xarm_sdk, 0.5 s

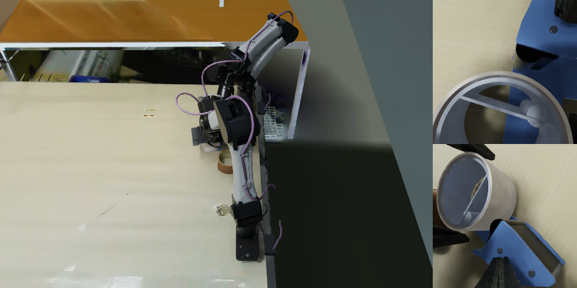R 113 -161 67, 22 63 -74, 43 -75 -51, 0. L 140 -77 41, 9 -54 -84, -98 -18 1, 90. Camera 64 978 1099, 3 -70 -72, -100 -4 0
right.set_servo_cartesian([112.7, -161.1, 66.9, -145.4, -25.7, 13.0])
right.set_gripper_position(0)
left.set_servo_cartesian([139.8, -77.1, 41.0, 179.6, -33.2, -79.4])
left.set_gripper_position(850)

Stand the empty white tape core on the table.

right.set_servo_cartesian([114.2, -167.6, 60.2, -147.5, -24.9, 12.5])
left.set_servo_cartesian([143.0, -75.0, 40.9, 179.4, -33.2, -78.9])
left.set_gripper_position(788)
